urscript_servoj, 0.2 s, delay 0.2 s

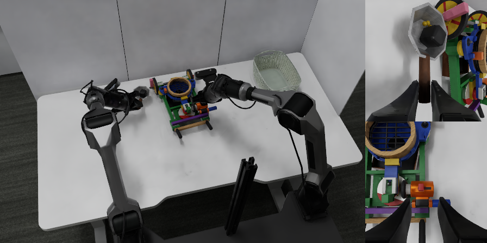R joints 40 114 -89 -24 45 45, 419 -46 136, 49 6 -87, 12 -99 0, 32. L joints 10 133 -97 -54 59 33, 500 207 63, 23 -67 -70, -2 -73 69, 14. Camera -433 230 1231, 57 -12 -81, -21 -98 0
servoj([0.6915, 1.9977, -1.5462, -0.4116, 0.7798, 0.7876]) # right
rq_move(174) # right
servoj([0.1675, 2.3228, -1.6999, -0.9502, 1.0352, 0.5781]) # left
rq_move(220) # left

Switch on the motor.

servoj([0.6779, 2.0644, -1.5665, -0.4245, 0.7321, 0.7984]) # right
rq_move(172) # right
rq_move(255) # left
